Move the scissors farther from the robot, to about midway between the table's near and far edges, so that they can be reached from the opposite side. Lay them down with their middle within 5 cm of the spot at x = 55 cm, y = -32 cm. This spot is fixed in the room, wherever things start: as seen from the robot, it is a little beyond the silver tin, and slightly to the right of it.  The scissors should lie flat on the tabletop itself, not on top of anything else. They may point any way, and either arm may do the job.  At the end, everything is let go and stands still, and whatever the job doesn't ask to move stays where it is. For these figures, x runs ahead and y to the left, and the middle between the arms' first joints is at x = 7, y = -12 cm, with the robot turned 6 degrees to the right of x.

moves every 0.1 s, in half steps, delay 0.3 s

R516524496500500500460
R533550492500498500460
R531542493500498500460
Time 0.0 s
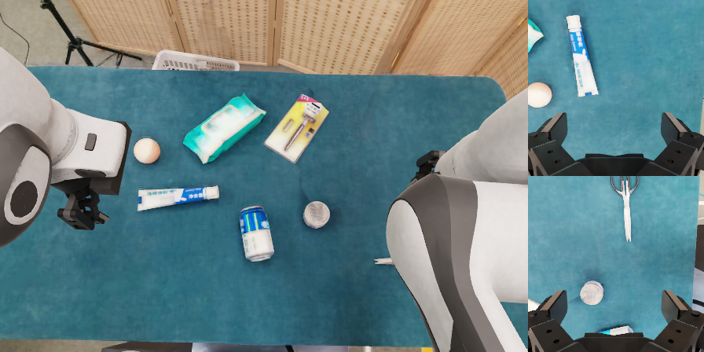C569 R558641288501600501493501400084e547558168 L433643298501600501494501400085e422558180

R528542497500498500460
R528542495500498500462
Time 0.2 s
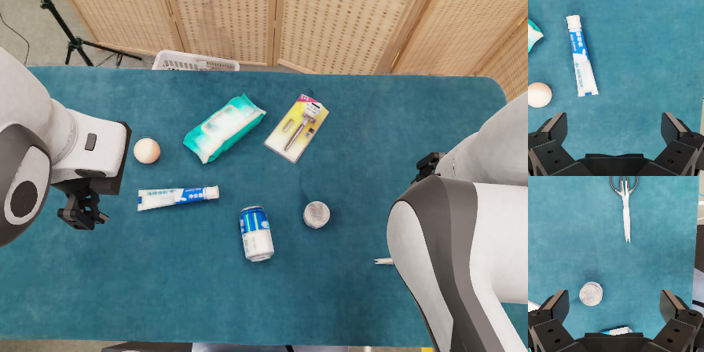C569 R559643287501600501493501400077e547558168 L433643298501600501494501400085e422558180

R539562491500498500472
R541566492500496500481
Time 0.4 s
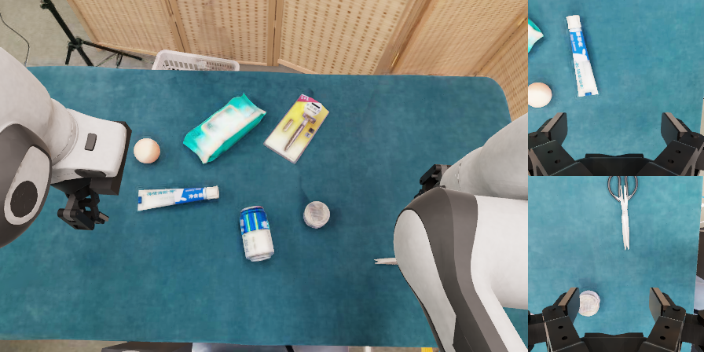C569 R563648286501600501493501400058e547558169 L433643298501600501494501400085e422558180

R536558495500496500490
R537558493
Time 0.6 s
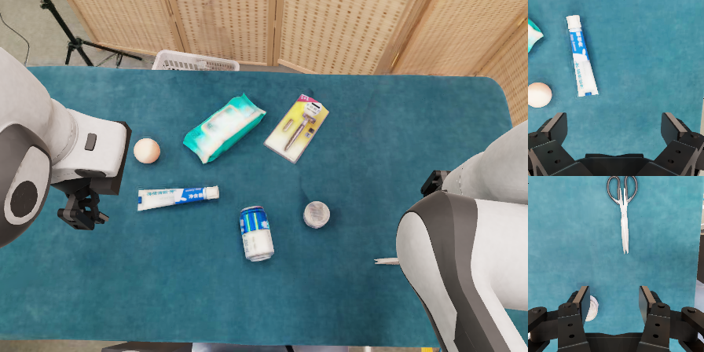C569 R566653285501600501494501400040e547557170 L433643298501600501494501400085e422558180

R537562493
R534564494500498500500
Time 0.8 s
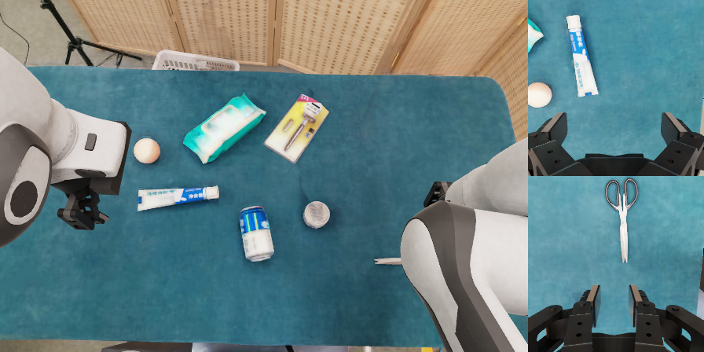C569 R569659284501600501495501400026e547556173 L433643298501600501494501400085e422558180

R532562494
R532564494500496500500
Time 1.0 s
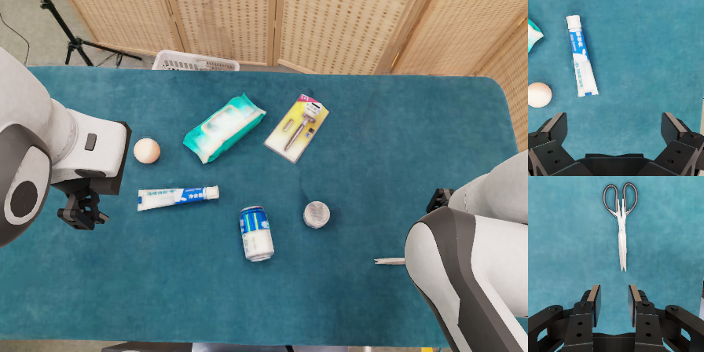C569 R573665283500600501495501400026e548555176 L433643298501600501494501400085e422558180

R531564493
R528566495
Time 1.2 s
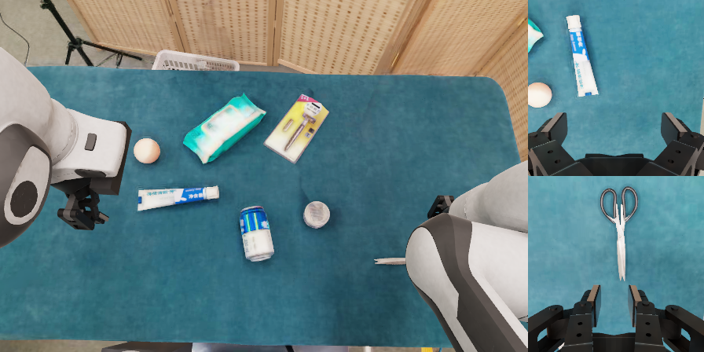C569 R576672282500600500496500400026e549553180 L433643298501600501494501400085e422558180

R528568497500498500500
R525566498
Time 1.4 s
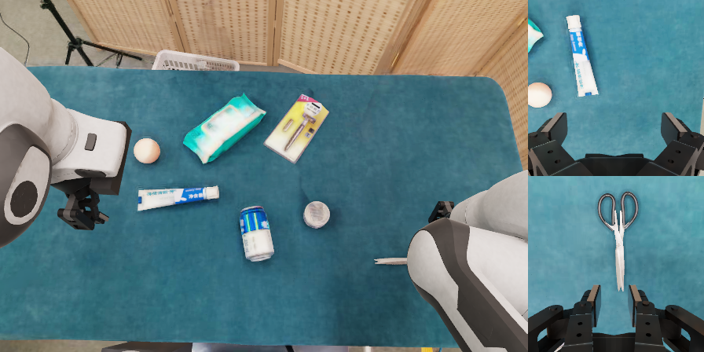C569 R579678281500600500497500400026e550552185 L433643298501600501494501400085e422558180

R521562497500496500500
R513538499
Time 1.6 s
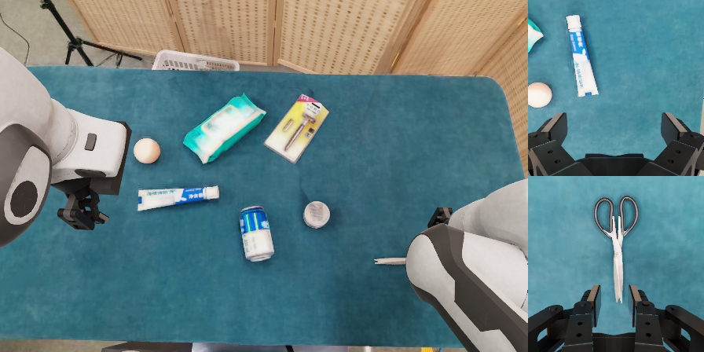C569 R582685280500600500498500400026e552551192 L433643298501600501494501400085e422558180

R506530499
R504528501
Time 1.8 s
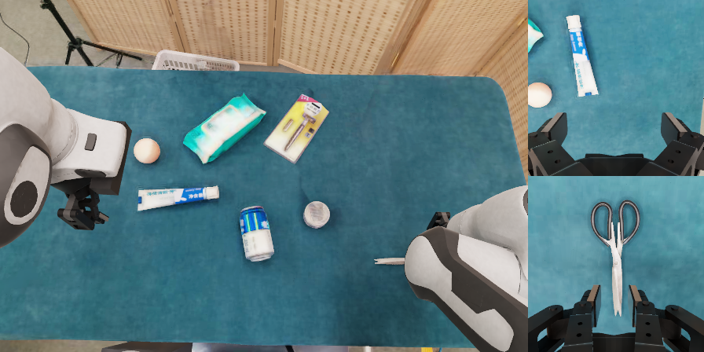C569 R584692280500600500499500400026e554550199 L433643298501600501494501400085e422558180

R504536499
R504532501
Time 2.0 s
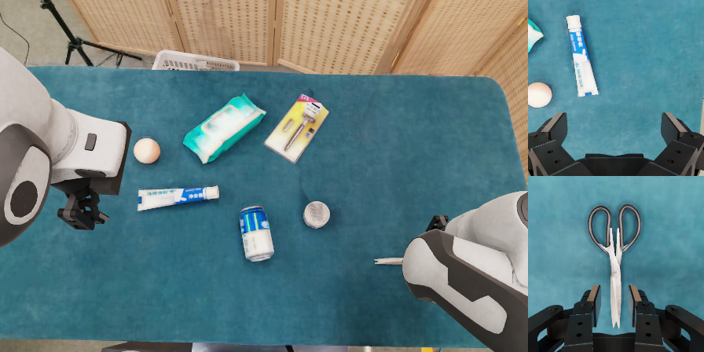C569 R585695280500600500499500400026e556550205 L433643298501600501494501400085e422558180

R501520502
R501516502
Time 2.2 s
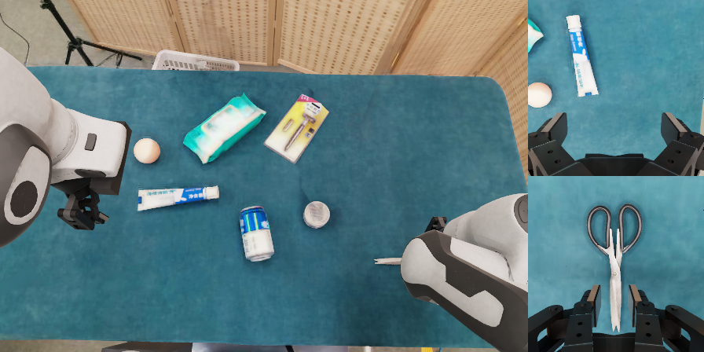C569 R586698279500600500499500400026e557550208 L433643298501600501494501400085e422558180

R504516501
R503516503
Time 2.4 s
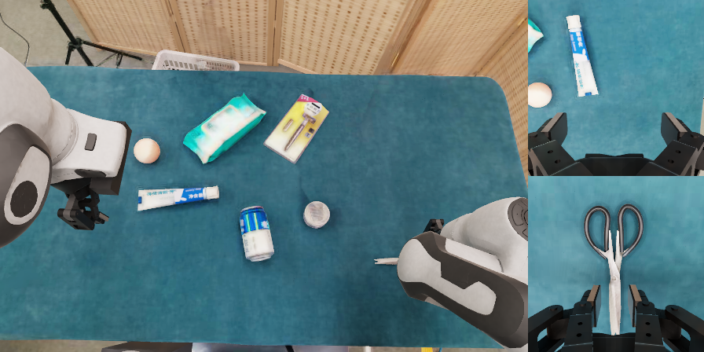C569 R586701279500600500499500400026e558551212 L433643298501600501494501400085e422558180

R501516502500498500500
R501514502
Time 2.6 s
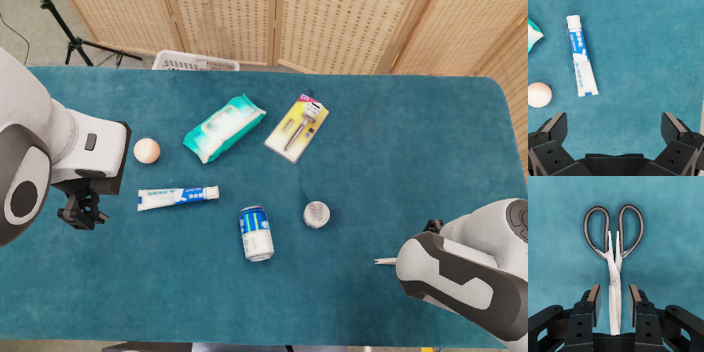C569 R586703279500600500499500400026e558551214 L433643298501600501494501400085e422558180

R502510500
R502504500
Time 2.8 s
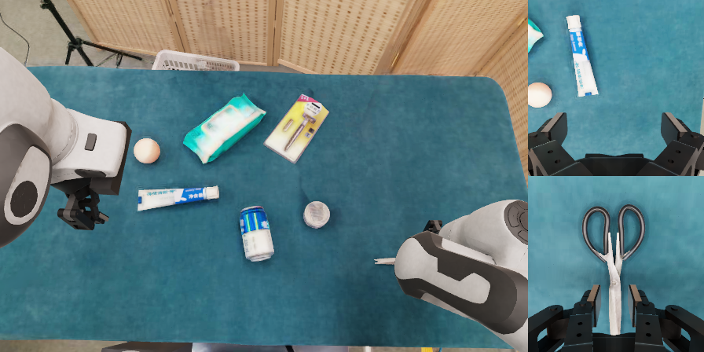C569 R586704279500600500500500400026e558551216 L433643298501600501494501400085e422558180

hold
hold
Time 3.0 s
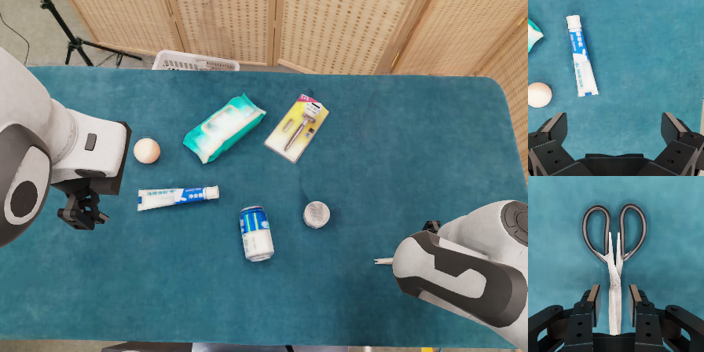C569 R586705279500600500500500400026e559552218 L433643298501600501494501400085e422558180

hold
R500514500
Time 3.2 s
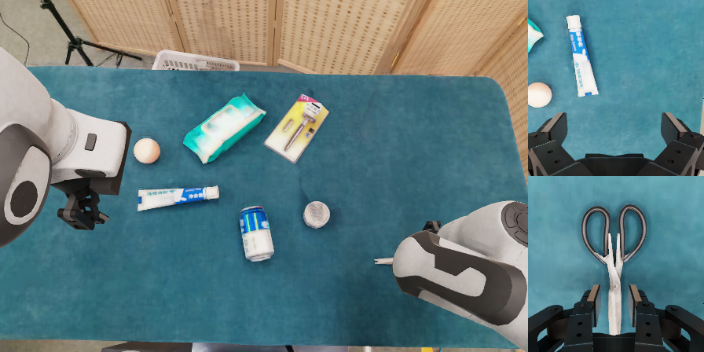C569 R587705279500600500500500400026e559552218 L433643298501600501494501400085e422558180

R502524499500498500500
R502524499
R501518502
R499512504
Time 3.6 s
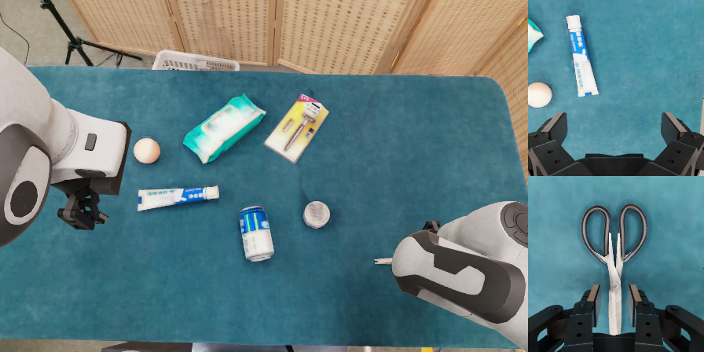C569 R587707279500600500501500400026e559552220 L433643298501600501494501400085e422558180

R500518502
R500518500
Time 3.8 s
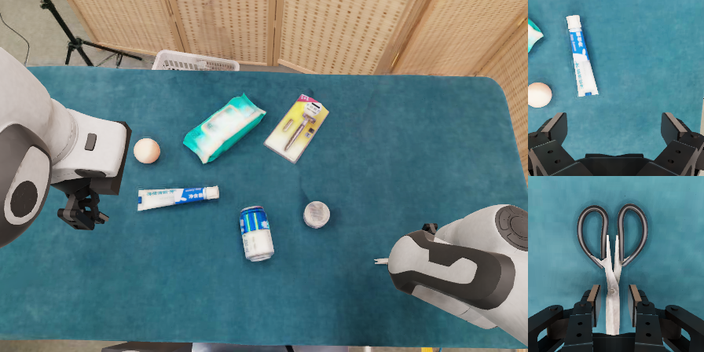C569 R587709279500600500501500400026e559553223 L433643298501600501494501400085e422558180

R500516502
R500510502
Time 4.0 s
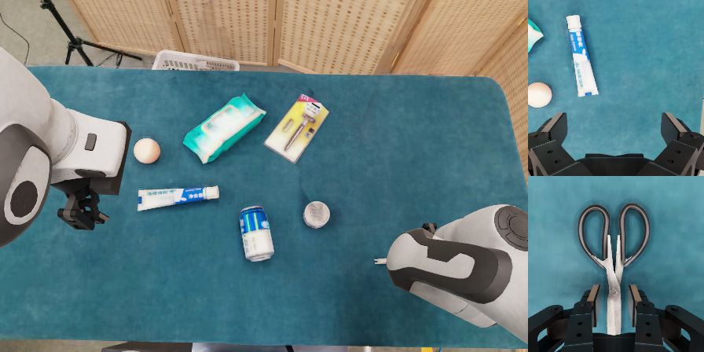C569 R587710279500600500501500400026e559554225 L433643298501600501494501400085e422558180

R502508500
R502506500
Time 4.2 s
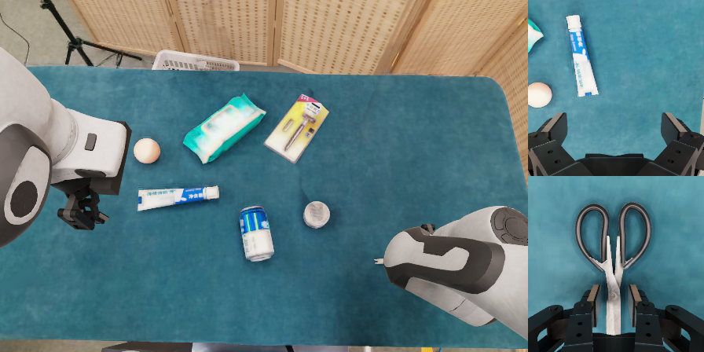C569 R587712279500600500501500400026e560554228 L433643298501600501494501400085e422558180

R500504500
R500504502
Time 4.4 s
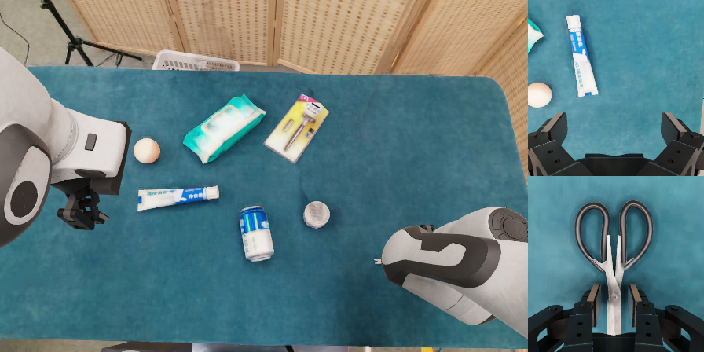C569 R587713279500600500501500400026e560555229 L433643298501600501494501400085e422558180

hold
hold
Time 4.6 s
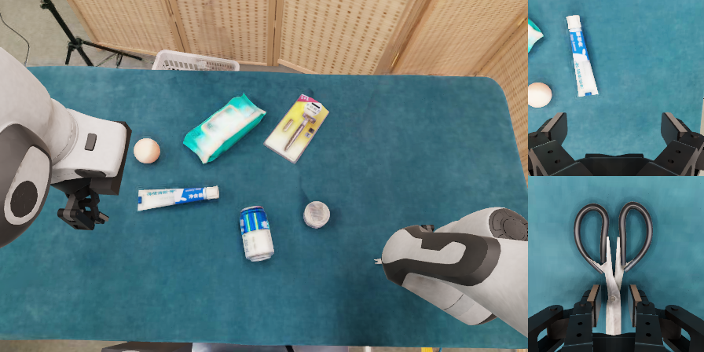C569 R587713279500600500501500400026e560555229 L433643298501600501494501400085e422558180

hold
hold
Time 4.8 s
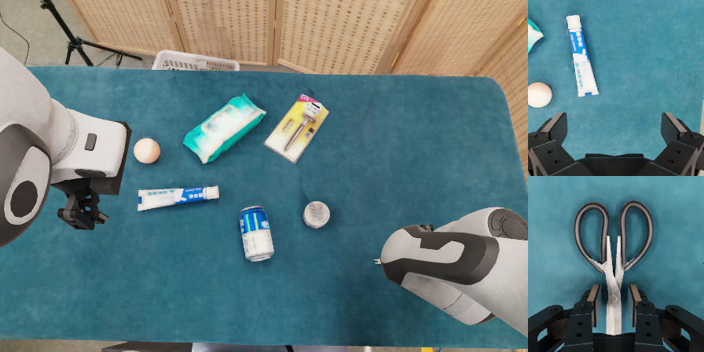C569 R587713279500600500501500400026e560555230 L433643298501600501494501400085e422558180

R500500500
R500496500
R500496500500500500474
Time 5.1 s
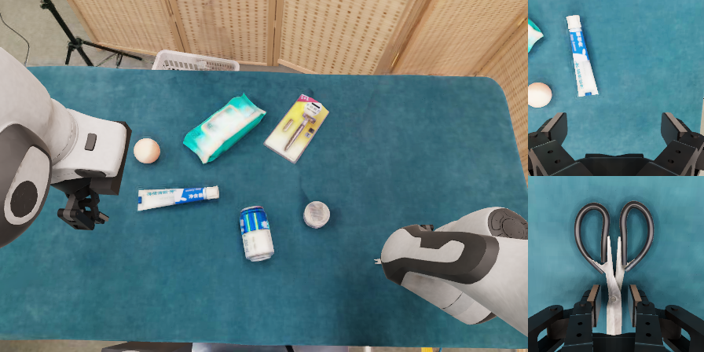C569 R587714279500600500501500400026e560555230 L433643298501600501494501400085e422558180

R500496500500500500474
R499498498500500500477
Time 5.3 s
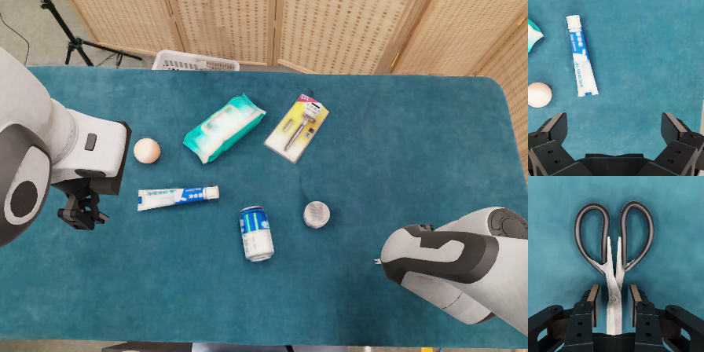C569 R587714279500600500501500400026e560555230 L433643298501600501494501400085e422558180

R499498498500500500486
R499498498500500500488
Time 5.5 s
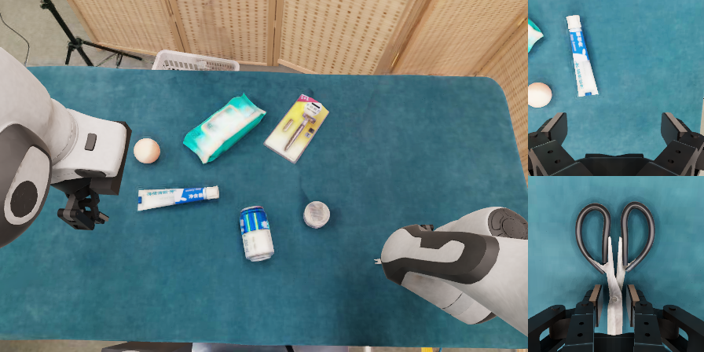C569 R587713279500600500501500400018e560555230 L433643298501600501494501400085e422558180

R498496500500500500488
R498472501500500500488
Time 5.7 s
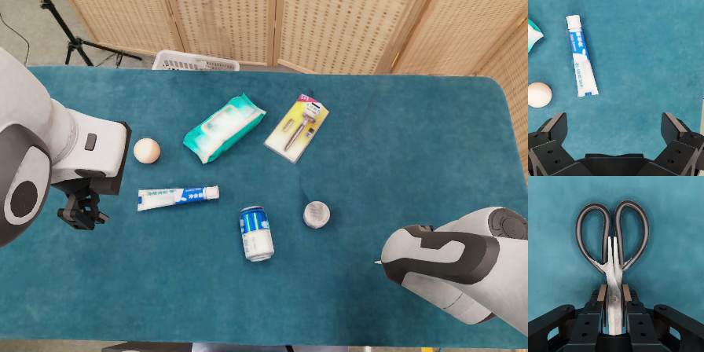C569 R587713279500600500501500400011e560555230 L433643298501600501494501400085e422558180

R496446501
R482420514
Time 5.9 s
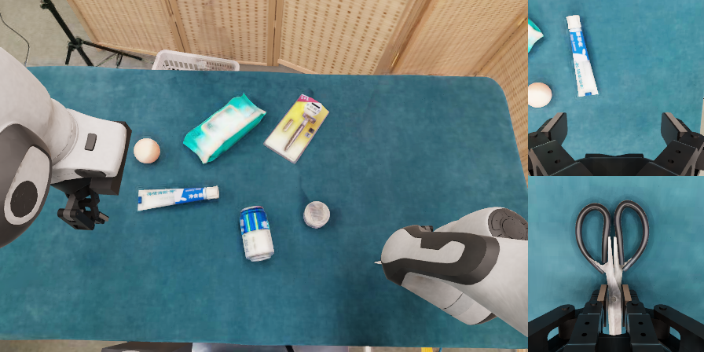C569 R587713279500600500501500400011e560555229 L433643298501600501494501400085e422558180

R471416524
R479452519
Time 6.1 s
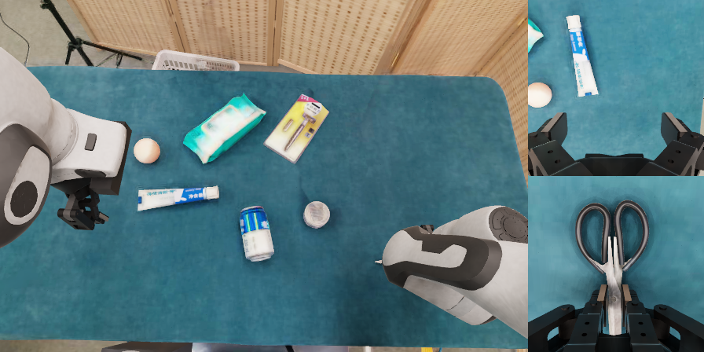C569 R587711280500600500501500400011e559554226 L433643298501600501494501400085e422558180

R492488506
R503510495
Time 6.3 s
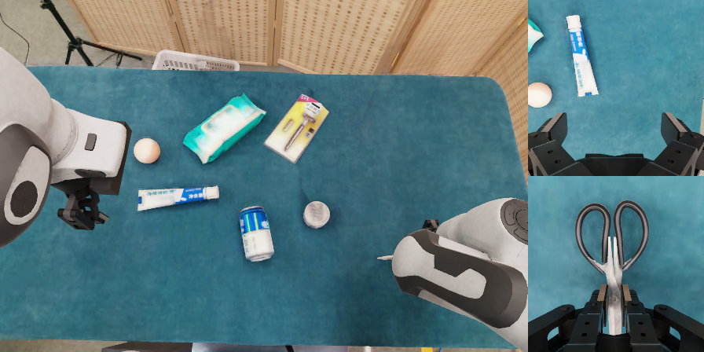C569 R585702281500600501501501400011e558551215 L433643298501600501494501400085e422558180

R502504499
hold
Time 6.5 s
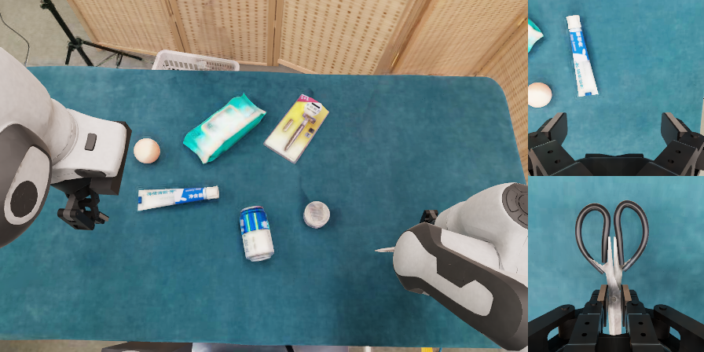C569 R583697283500600500501500400011e557551210 L433643298501600501494501400085e422558180

hold
hold
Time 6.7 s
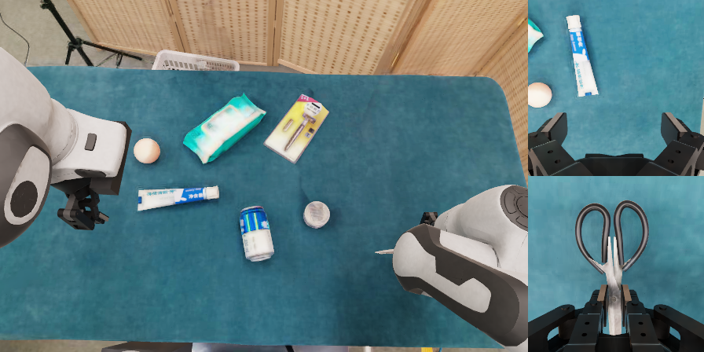C569 R583699283500600500501500400011e557551211 L433643298501600501494501400085e422558180

hold
R478498521
R458500543
R458500543
R463504540
